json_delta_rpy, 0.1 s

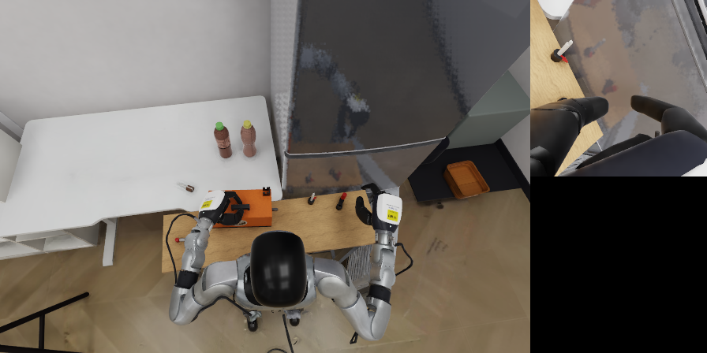R 283 -313 221, 77 38 -52, 64 -35 69, 25, tips -19 103 186, -19 141 195, -18 101 111, -37 101 107, -57 105 101. L 280 109 138, 18 -78 -59, 98 11 15, 15, tips 9 105 187, 12 136 192, 12 102 112, 31 108 109, 50 113 101. Camera -112 24 1120, 46 -1 -89, -3 -100 -1

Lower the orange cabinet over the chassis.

{"right": {"grip": 0.27}, "left": {"grip": 0.00}}
